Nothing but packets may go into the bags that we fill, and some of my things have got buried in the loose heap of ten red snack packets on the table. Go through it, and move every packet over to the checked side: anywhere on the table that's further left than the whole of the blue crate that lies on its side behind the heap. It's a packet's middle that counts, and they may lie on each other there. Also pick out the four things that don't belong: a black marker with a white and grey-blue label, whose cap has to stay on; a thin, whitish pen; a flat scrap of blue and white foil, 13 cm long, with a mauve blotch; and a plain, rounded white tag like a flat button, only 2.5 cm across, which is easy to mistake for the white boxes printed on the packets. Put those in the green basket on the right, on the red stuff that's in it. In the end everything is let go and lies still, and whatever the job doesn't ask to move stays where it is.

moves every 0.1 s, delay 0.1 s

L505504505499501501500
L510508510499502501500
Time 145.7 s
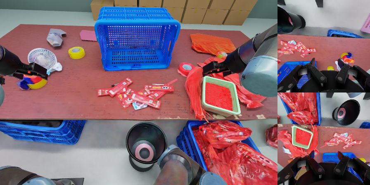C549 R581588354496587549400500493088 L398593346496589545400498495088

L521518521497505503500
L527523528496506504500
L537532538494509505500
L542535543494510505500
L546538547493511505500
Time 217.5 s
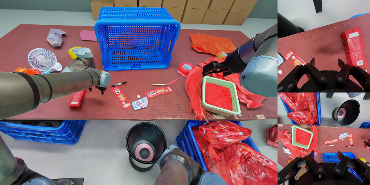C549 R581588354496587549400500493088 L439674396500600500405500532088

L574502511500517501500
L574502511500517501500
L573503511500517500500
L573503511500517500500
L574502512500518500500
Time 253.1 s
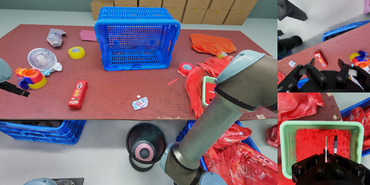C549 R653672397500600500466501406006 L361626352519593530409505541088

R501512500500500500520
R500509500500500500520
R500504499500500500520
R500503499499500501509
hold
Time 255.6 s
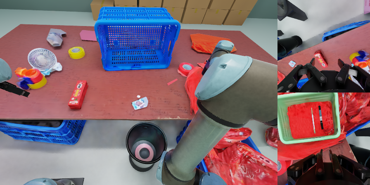C549 R603658400500600500452500412026 L361626352519593530409505541088

R424509507500506500507
R425512507500506500511
R425513507501507499505
R426514507500507499509
R426515507500507500505
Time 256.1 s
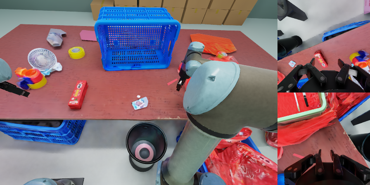C549 R573662402500600500444500417038 L361626352519593530409505541088

R425515507500506500509
R425514508501507500505
R424514508500507500509
R426514508500507500505
R425515507500506500509
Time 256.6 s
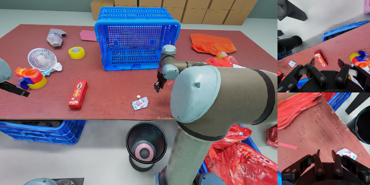C549 R535670404500600500435500424052 L361626352519593530409505541088

R426515507500506500505
R434518507500506500508
R443520506500505500500
R464520503500503500500
R479517502
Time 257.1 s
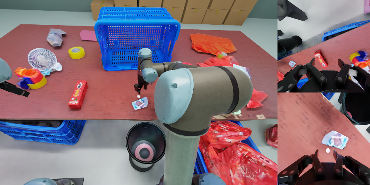C549 R509677405500600500429500430060 L361626352519593530409505541088

R494510501
R496504500
hold
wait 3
R499505500501501500500
R499511500
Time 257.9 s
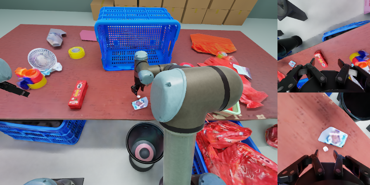C549 R506680405500600500428500430060 L361626352519593530409505541088

R500522500
R500528499499501500500
R500526499
R500520499
R500511499
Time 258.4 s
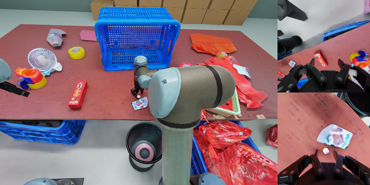C549 R506690406500600500427500431060 L361626352519593530409505541088

R500507499
R500503499500500500460
R500503499500500500460
R500502498500500500460
R500501498500500500460
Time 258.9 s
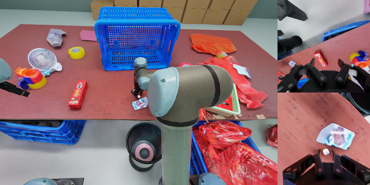C549 R506691406500600500427500431034 L361626352519593530409505541088

R500501499500500500474
R501501499500500500481
R501496499499500500486
R501490499
R501477500
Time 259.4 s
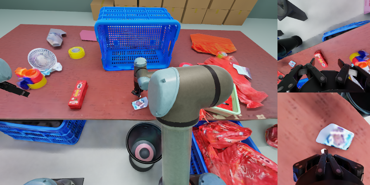C549 R506691405500600500427500431000 L361626352519593530409505541088

R500468501
R500470501
R500478501
R500489501
R500494501
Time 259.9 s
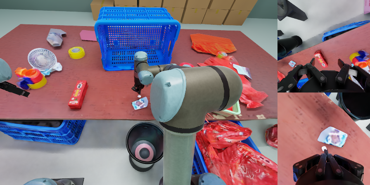C549 R506681405500600499427500431000 L361626352519593530409505541088

R500498501
R500498501
hold
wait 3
R503501501500500500540
R506503501500499500540
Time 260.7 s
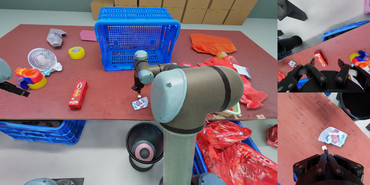C549 R506680405500600500427500431001 L361626352519593530409505541088

R506506501500499500540
R504509500500499500540
R502508499500500500533
R501506499500500500520
R500503498500500500507
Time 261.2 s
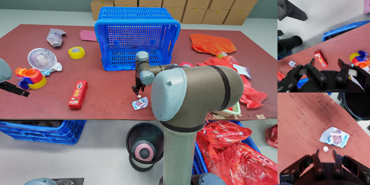C549 R508681406500600500428500430057 L361626352519593530409505541088

R500502499
R500502499
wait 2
R499506500500503500500
R499511500500506500500
R499520500500509500500
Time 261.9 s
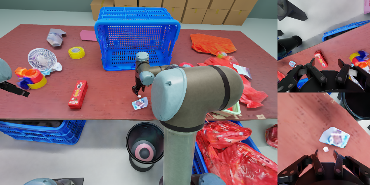C549 R507683406500600501426500433060 L361626352519593530409505541088

R499525499499509500500
R499524499499506500500
R499518499
R499510499
R500505499
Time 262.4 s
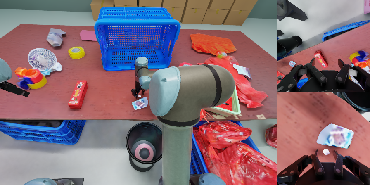C549 R507691406500600500421500439060 L361626352519593530409505541088

R500502499500500500460
R500502500500500500460
R500502500500500500460
R500501499500500500460
R500500499500500500474
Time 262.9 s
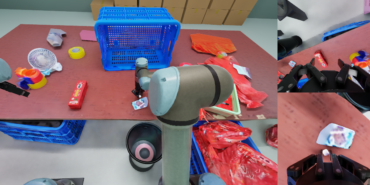C549 R507692406500600500421500439026 L361626352519593530409505541088

R500497500500500500476
R500493500500500500476
R500488499500500500476
R500477501
R500469501
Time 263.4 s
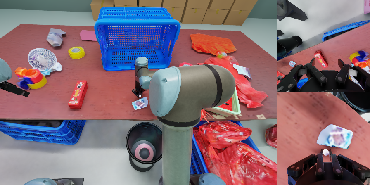C549 R507689405500600500421500439025 L361626352519593530409505541088

R500470501
R500478501
R500489501
R500494501
R500498500
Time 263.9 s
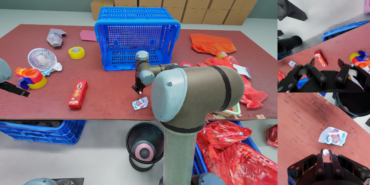C549 R507680406500600500421500439025 L361626352519593530409505541088

R500498501
hold
hold
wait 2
R506498498500501500490
R513496497500502500490
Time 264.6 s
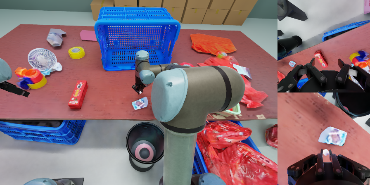C549 R508680406500600500421500439025 L361626352519593530409505541088

R530491492500506500490
R542488489500509500490
R558483484500513500490
R565482483500514500490
R570480481500515500490
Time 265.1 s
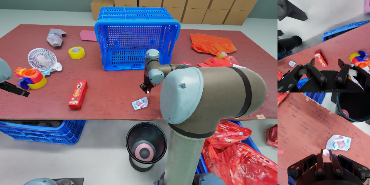C549 R525675402500600501414500449025 L361626352519593530409505541088

R570480482500514500490
R570480481500514500490
R570480481499514500490
R569480481499515500490
R570480482500515500490
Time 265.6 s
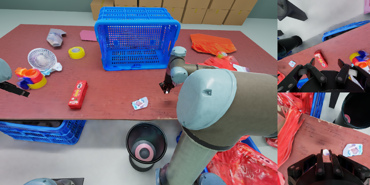C549 R557665396500600500405500470025 L361626352519593530409505541088

R570481481500515500490
R571482481500515500490
R570485481500515500490
R571487482500515500490
R571492481500515500490
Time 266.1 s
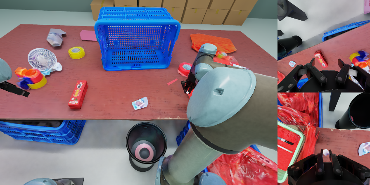C549 R589657389500600501400500493025 L361626352519593530409505541088

R573494481500515500490
R573497481500515500490
R573498482500515500490
R572504482500515500490
R572508482500515500490
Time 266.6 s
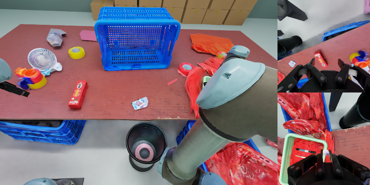C549 R622655382500600500401500517025 L361626352519593530409505541088

R563525485500513500490
R554540487500511500490
R532549492500507500490
R517546495499504501490
R503534499
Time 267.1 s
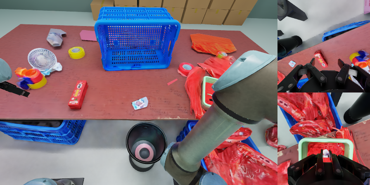C549 R646668377500600501406500533025 L361626352519593530409505541088

R501524499
R499513499500500500518
R499508499500500500518
R499504499500500500518
R500503499500500500510
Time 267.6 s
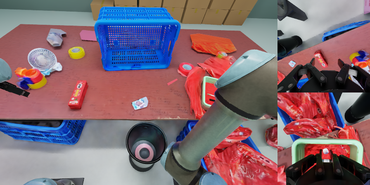C549 R647676377500600500406500534037 L361626352519593530409505541088

R500503500
R500502500
R499502500
hold
hold
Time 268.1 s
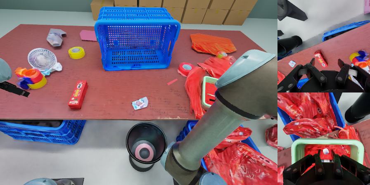C549 R647676377500600500406500534042 L361626352519593530409505541088

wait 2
R499494500
R499487500
R494469500
R490455502500502500500
R469451504500505500500
R452456506500508500500
R434472507501510499500
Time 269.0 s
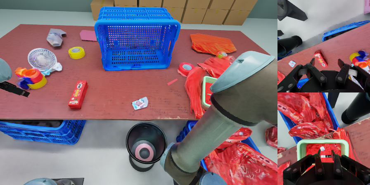C549 R640662377499600500407500537042 L361626352519593530409505541088

R430486506500512499500
R426498506500512500500
R427499507500512500500
R426502507500512500500
R427504508500512500500
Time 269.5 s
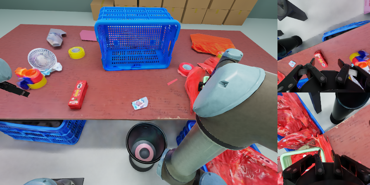C549 R607657379500600500415500553042 L361626352519593530409505541088

R427507507500512500509
R428509507501511500509
R427512507501512499515
R428514507500511500507
R428515507500512500513
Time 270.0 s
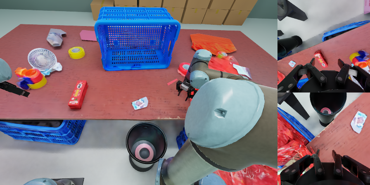C549 R574661381500600501427499568054 L361626352519593530409505541088

R428516507500511500507
R427515508500512500512
R428516507500511500506
R429514508500512500512
R428515508500511500507
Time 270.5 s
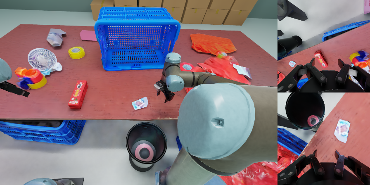C549 R538670383500600500441500581070 L361626352519593530409505541088

R428515509500512500513
R428516509500511500507
R437519507500510500510
R446522506500508500500
R468521504501506500505
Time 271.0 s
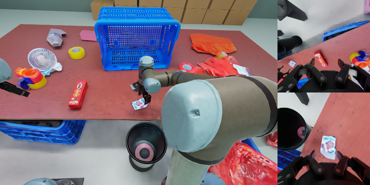C549 R510677384500600500455500589085 L361626352519593530409505541088

R482517503501503500500
R496509502
R498505500
hold
hold
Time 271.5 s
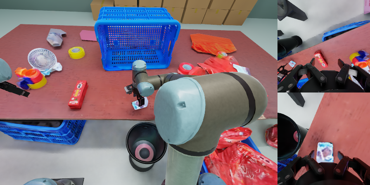C549 R504682385500600501458499591088 L361626352519593530409505541088

hold
R500506500
R500512499500501500500
R500521499
R500526498
R500525499
R500520499
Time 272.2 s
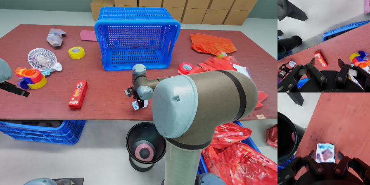C549 R504690385500600501459499591088 L361626352519593530409505541088

R499510500
R499505500
R500500500500501500464
R500500500500501500464
R500500501500500500466
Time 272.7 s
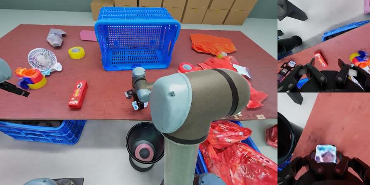C549 R503694384500600500459500591079 L361626352519593530409505541088

R500500500500500500481
R500495500500500500477
R500490500500500500477
R500478500500500500460
R500469502500500500460
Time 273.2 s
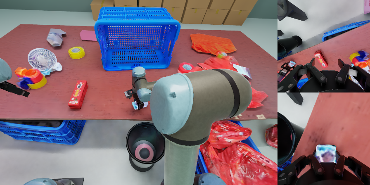C549 R504692384500600500459500591071 L361626352519593530409505541088

R500470502500500500460
R500478501
R500489501
R500494501
R500498501
